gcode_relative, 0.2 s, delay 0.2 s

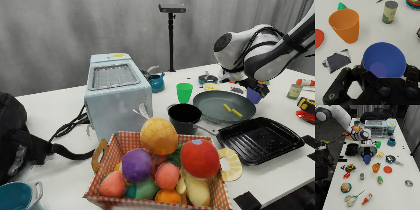R 618 -224 50, -21 -69 -69, -95 30 0, 74. Camera 398 512 386, 68 -52 -52, -62 -78 -4

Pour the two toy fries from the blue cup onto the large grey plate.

G91 G1 X0.4 Y-0.2 Z0.4 A0.1 B-0.1 C-0.1 S39.5
